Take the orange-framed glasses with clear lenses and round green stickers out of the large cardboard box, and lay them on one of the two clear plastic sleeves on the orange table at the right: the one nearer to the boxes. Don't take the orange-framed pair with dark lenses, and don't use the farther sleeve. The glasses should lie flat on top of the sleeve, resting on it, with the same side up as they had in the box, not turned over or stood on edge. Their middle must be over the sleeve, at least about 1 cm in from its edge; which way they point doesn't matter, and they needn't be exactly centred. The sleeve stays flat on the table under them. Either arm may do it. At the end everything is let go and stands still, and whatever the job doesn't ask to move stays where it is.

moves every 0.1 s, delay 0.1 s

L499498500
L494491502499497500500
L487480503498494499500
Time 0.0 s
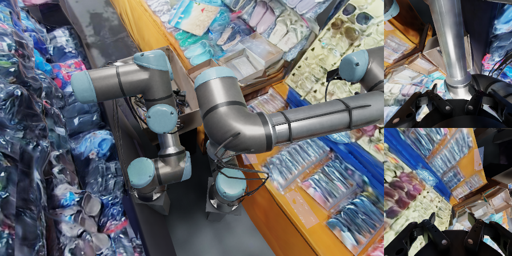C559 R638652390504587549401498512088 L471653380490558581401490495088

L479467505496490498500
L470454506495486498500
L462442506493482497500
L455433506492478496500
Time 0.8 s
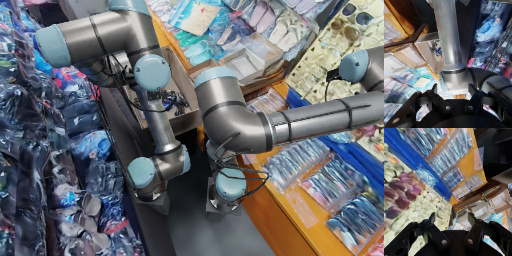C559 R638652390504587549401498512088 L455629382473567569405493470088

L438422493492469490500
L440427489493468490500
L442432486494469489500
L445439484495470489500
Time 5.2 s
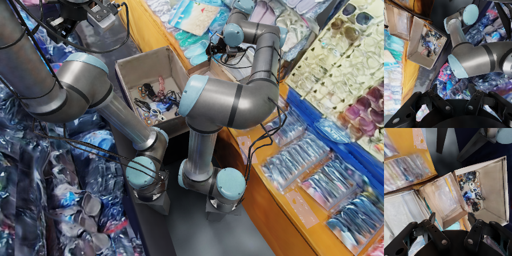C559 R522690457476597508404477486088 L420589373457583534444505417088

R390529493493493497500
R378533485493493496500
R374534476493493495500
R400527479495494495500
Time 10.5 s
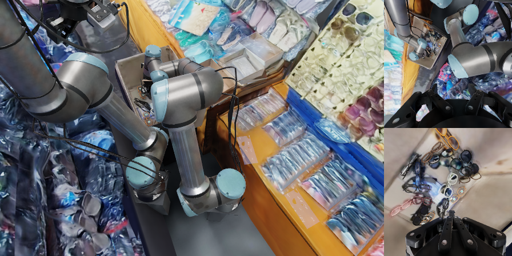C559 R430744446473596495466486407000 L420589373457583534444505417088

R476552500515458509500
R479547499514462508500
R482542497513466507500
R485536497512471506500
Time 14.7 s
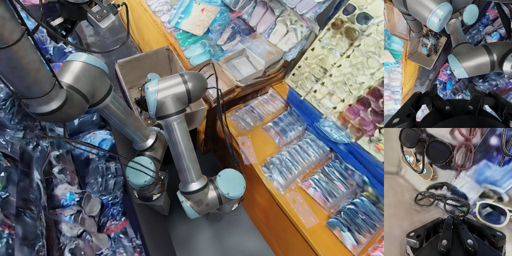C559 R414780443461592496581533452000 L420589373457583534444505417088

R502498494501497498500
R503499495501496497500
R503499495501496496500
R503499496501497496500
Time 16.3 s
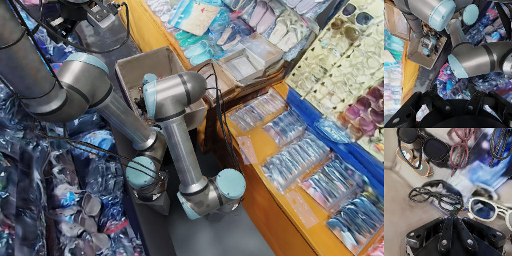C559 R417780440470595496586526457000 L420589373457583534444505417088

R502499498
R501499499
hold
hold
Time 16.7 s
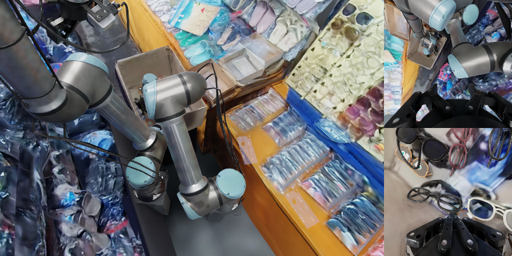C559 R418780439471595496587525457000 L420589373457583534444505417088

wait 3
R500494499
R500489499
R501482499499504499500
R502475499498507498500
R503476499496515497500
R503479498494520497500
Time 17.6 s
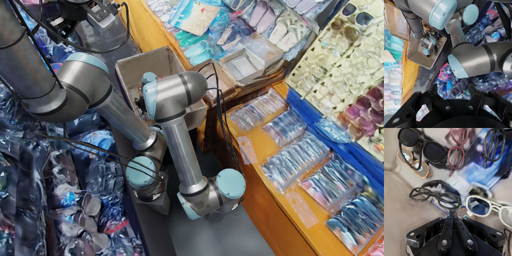C559 R419777439471596496585523453000 L420589373457583534444505417088

R503483498493525496500
R503486498492528496500
R503487498491529496500
R502488499491530496500
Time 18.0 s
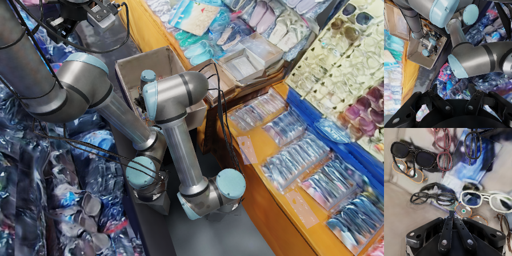C559 R419774438473596495576518437000 L420589373457583534444505417088

R503488499491530496500
R503488499491530495500
R503489498491530495500
R503489498491530495500
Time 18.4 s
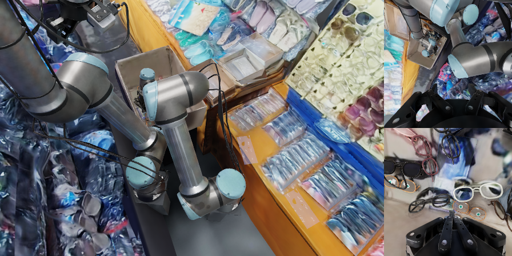C559 R420772438476597494558510419000 L420589373457583534444505417088

R504489498491531495500
R504489498491531495500
R504489497491531496540
R505490497491531496540
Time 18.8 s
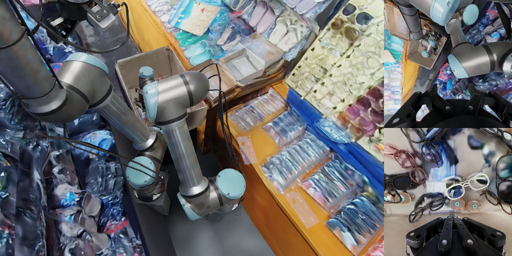C559 R422770437478597492536501407000 L420589373457583534444505417088

R505490497491530496540
R506490497491530496540
R506491498491530495536
R506491497491531495521
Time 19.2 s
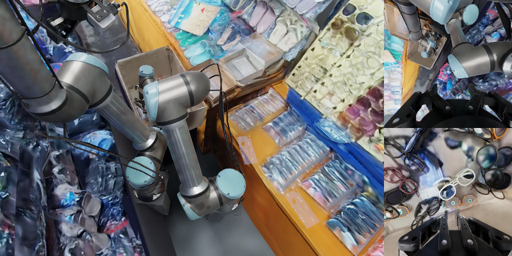C559 R423768436479597490512492401031 L420589373457583534444505417088

R506491497491531495506
R507492497491531495500
R507492497491531496500
R507493497491530496500
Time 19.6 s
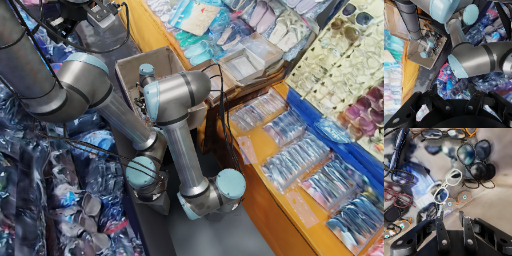C559 R424767435480597487486484402044 L420589373457583534444505417088

R507493496491530496500
R507494496491530496500
R507494495491531496500
R507495495490531495500
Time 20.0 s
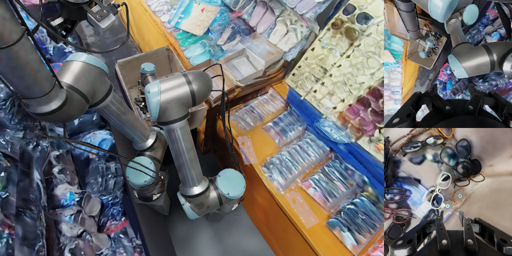C559 R426766434480597484458477412044 L420589373457583534444505417088

R507496495490531495500
R507496495490531495500
R507497495491530496500
R506497495492528496500
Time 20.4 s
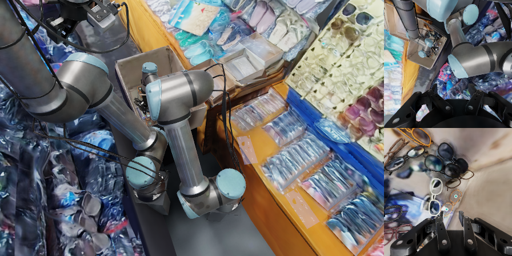C559 R428766433480596482439473425044 L420589373457583534444505417088

R505497496493523497500
R505498496494521497500
R504498497494520497500
R504498497494519497500
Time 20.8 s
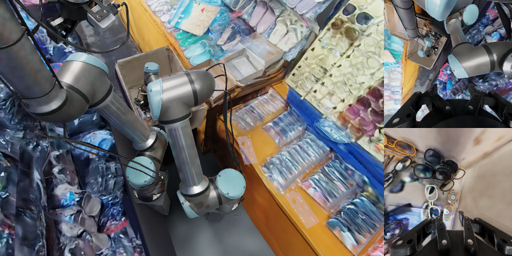C559 R429766432479596480424471442044 L420589373457583534444505417088

R503498497495515498500
R503498497496514498500
R503498498496513498500
R503498498496513498500
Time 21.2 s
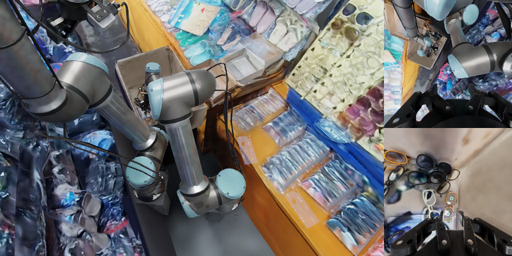C559 R430766431478595479416470454044 L420589373457583534444505417088

R503499498496513498500
R502499498497512498500
R502499498498509499500
R502499498498507499500
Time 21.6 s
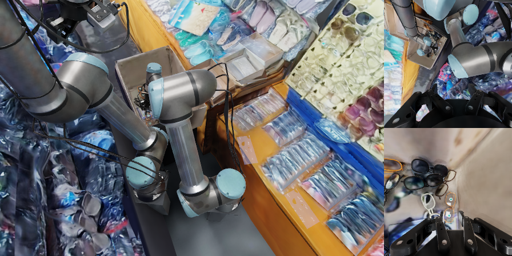C559 R431766430477595478411470464044 L420589373457583534444505417088

R502499499499505500500
R502499498499504500500
R502499498500503500500
R502499498500503500500
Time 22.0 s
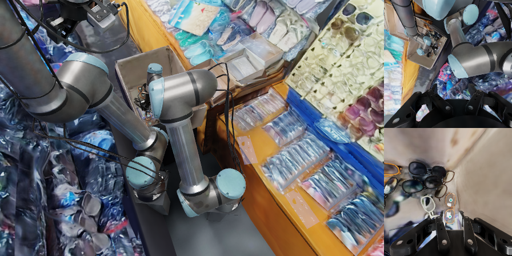C559 R432767430477595478410470469044 L420589373457583534444505417088

R502499499
R502498499
R501498500
R500497500
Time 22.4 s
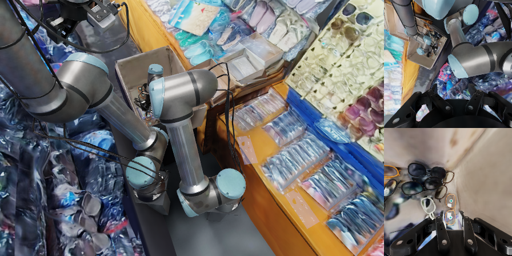C559 R432767429476595478409470471044 L420589373457583534444505417088

R500497501
R500497501
R500498501
hold
hold
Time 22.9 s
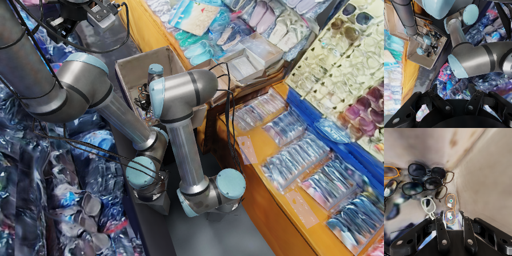C559 R432767429476595478409470471044 L420589373457583534444505417088

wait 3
R499504499499501499500
R498508499499502499500
R497511499
R496515498500503500500
R495516498500503500500
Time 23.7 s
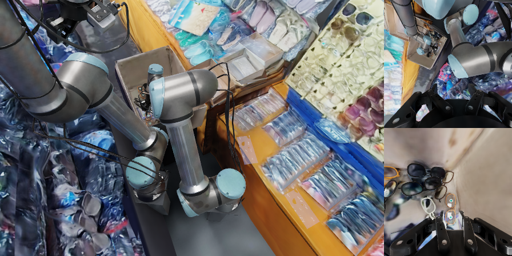C559 R432767429476595478409471472044 L420589373457583534444505417088

R495517498500503500500
R495517497
R495517496
R496515496
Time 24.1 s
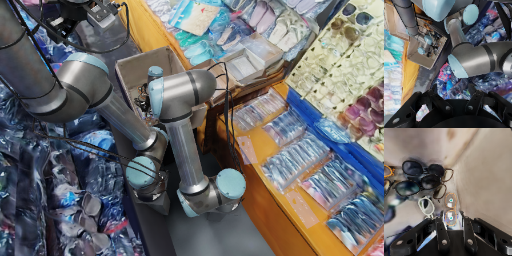C559 R431770429476595479408471474044 L420589373457583534444505417088

R496515496
R496514496
R497513496
R497512496
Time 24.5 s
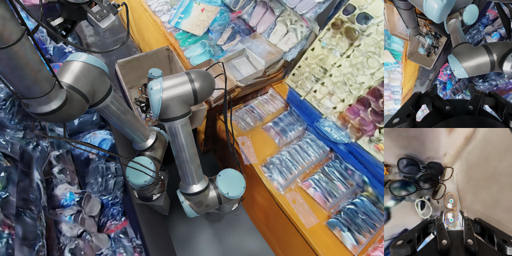C559 R430773429476595479408471475044 L420589373457583534444505417088

R497511496
R497510496
R497509496
R497509497
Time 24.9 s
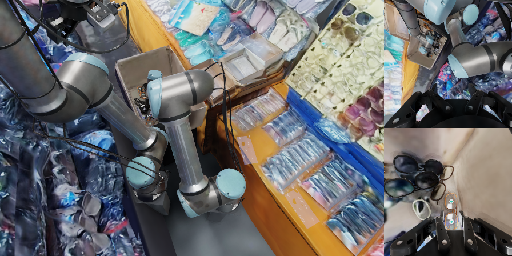C559 R430776428476595479408471475044 L420589373457583534444505417088

R497508497
R497508497
R497507497
R498506497
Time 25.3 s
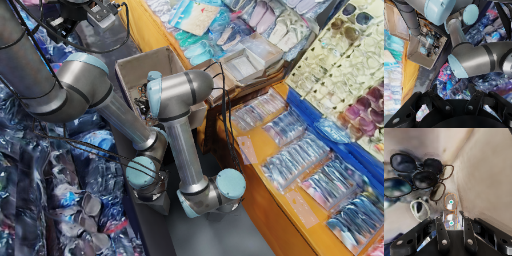C559 R429777428476595479408471475044 L420589373457583534444505417088

R498506497
R498506497
R498505497
R498505498
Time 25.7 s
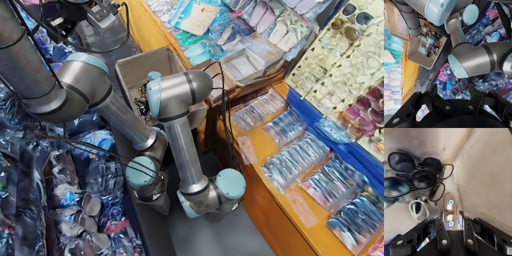C559 R429778428476595479408471475044 L420589373457583534444505417088

R499504498500500499500
R499504498
R501504499500500497500
R502504499501500496500
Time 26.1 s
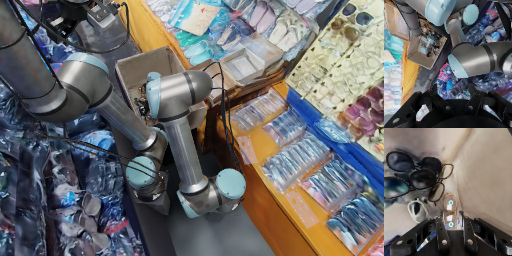C559 R429778427476595479408471475044 L420589373457583534444505417088

R503504500501500495500
R503503500501500494500
R503503500501500495500
R503502500501500494500
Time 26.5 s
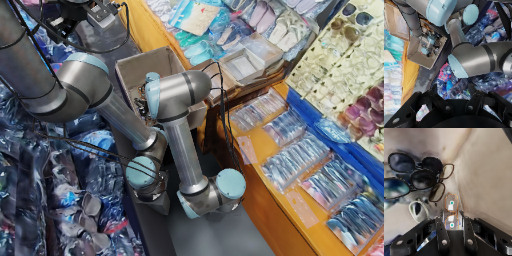C559 R429779428480596480407475475044 L420589373457583534444505417088

R503502500501500494500
R503502500501500495500
R503502500501500496500
R502502500
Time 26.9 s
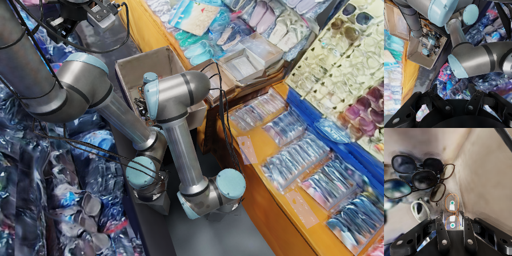C559 R430779428484597481405480475044 L420589373457583534444505417088

R501502500
hold
hold
hold
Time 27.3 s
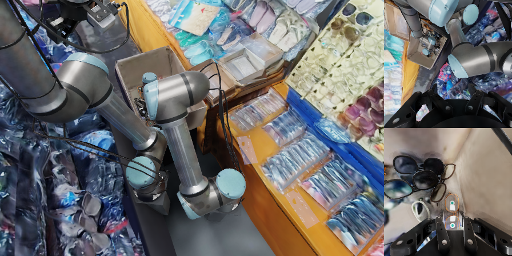C559 R430779428486597482405481475044 L420589373457583534444505417088

hold
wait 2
R500500500500500500460
R500500501500500500460
R500499501500500500460
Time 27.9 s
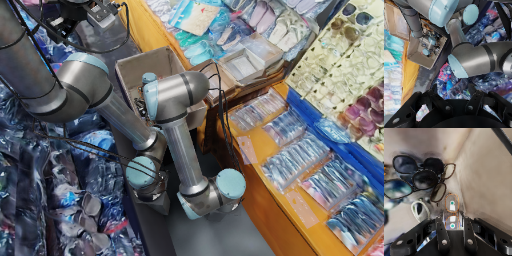C559 R430780428486597482405481474044 L420589373457583534444505417088

hold
R500500501500500500461
R500500500500500500461
R500496500500500500461
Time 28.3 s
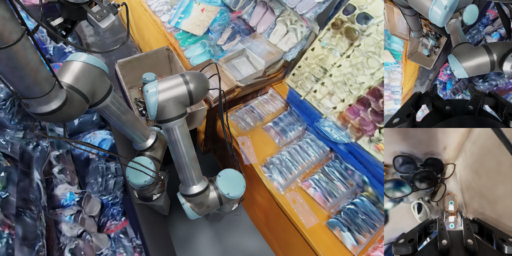C559 R430780428486597482405481474039 L420589373457583534444505417088

R500493500
R501483500
R501473501
R504458501
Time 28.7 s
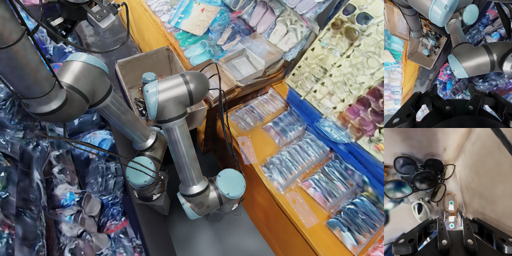C559 R430779428486597481405482475039 L420589373457583534444505417088

R506447501
R515432500
R522421499
R531414495
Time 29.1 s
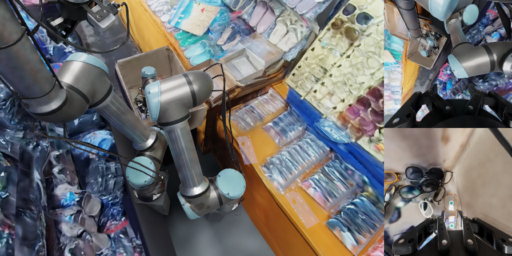C559 R432767428486597481405481475039 L420589373457583534444505417088

R527432494
R531431491
R536430488
R542425484
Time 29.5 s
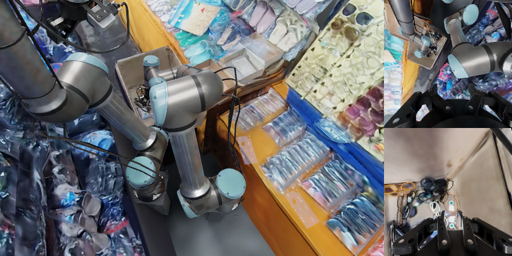C559 R438749427486597482405481474039 L420589373457583534444505417088

R535440487
R538438483
R541436480
R547430475
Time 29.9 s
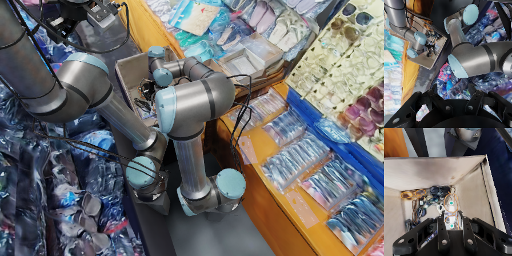C559 R447733423486597482405481474039 L420589373457583534444505417088

R538444479
R540442477
R542440474
R547434470
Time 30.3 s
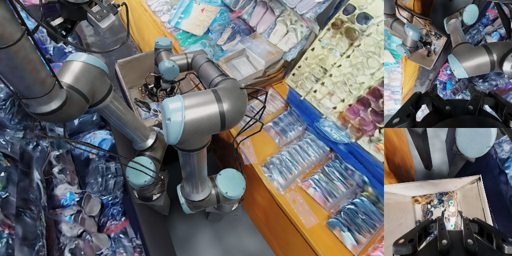C559 R457719418486597482405481474039 L420589373457583534444505417088

R538447475
R541444472
R543442470
R548436465
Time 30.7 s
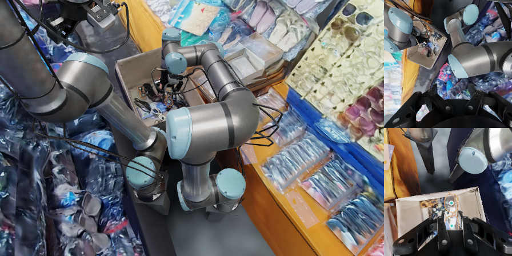C559 R468703411486597482405481474039 L420589373457583534444505417088

R539449471
R541445469
R543443466
R547437462
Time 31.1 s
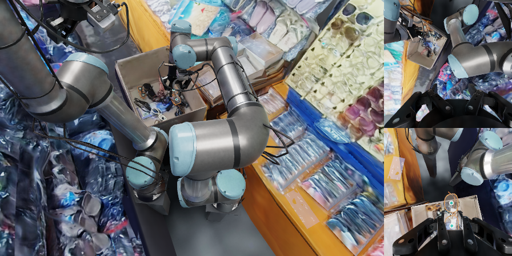C559 R477691405486597481405481475039 L420589373457583534444505417088

R547438461
R545440462
R533456471
R522471481
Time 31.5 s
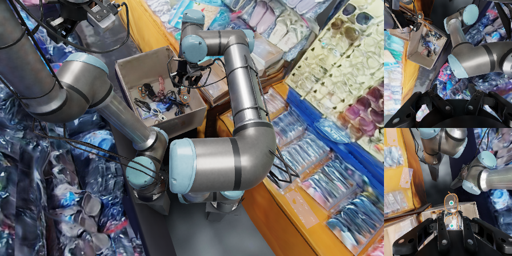C559 R488677396486597481405481475039 L420589373457583534444505417088

R512483489
R506491494
R503495497
R502497498
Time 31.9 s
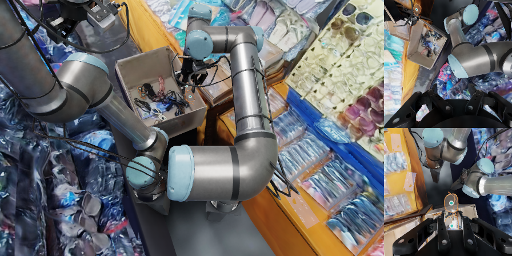C559 R492672393486597481405481475039 L420589373457583534444505417088

R501499499
hold
hold
hold
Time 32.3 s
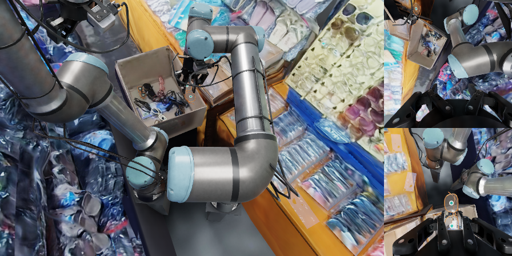C559 R493671392486597482405481474039 L420589373457583534444505417088

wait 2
R504504502
R518514507
R540529513501502500490
R566546518501503499490
R592564517502504498490
R615579511502505498490
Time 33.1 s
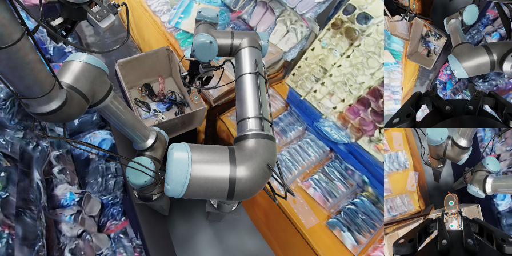C559 R503679396486598483405482476039 L420589373457583534444505417088

R595565505502504498490
R605574493502504498490
R610580478501505498490
R588565479501504498490
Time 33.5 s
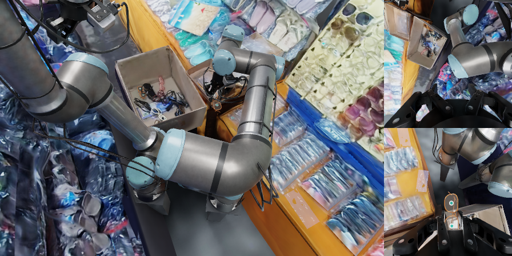C559 R529697397487598485404484479039 L420589373457583534444505417088

R594572465500504498490
R592576451500504498490
R572561458500503499490
R570564447499504499490
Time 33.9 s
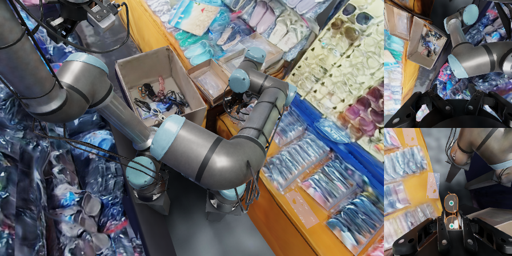C559 R549712390488598486403485482039 L420589373457583534444505417088

R562563441499504499490
R556562438499504500490
R546556440499504500490
R532543452499503500490
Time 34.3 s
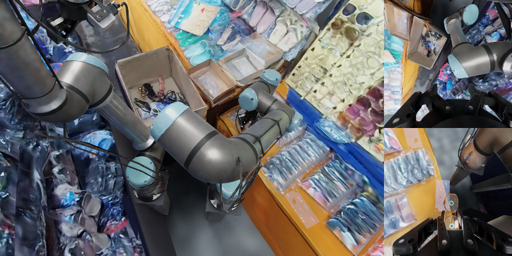C559 R566729375488598485402486486039 L420589373457583534444505417088

R520528467
R511516481
R505508490
R502503495
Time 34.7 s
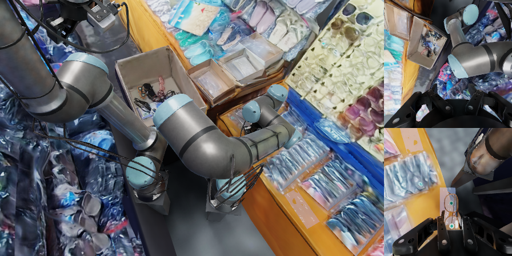C559 R571736368488598485402486487039 L420589373457583534444505417088

R501501498
hold
hold
hold
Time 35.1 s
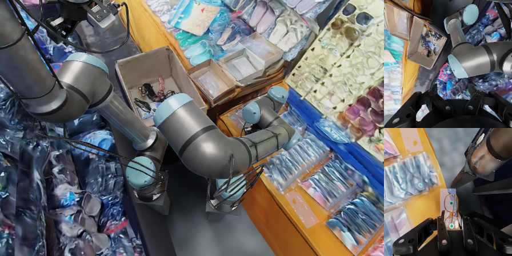C559 R571736367488598485402486487039 L420589373457583534444505417088

hold
R500506501
R501512501
R501518502
R501521502
R501522502
R500521502
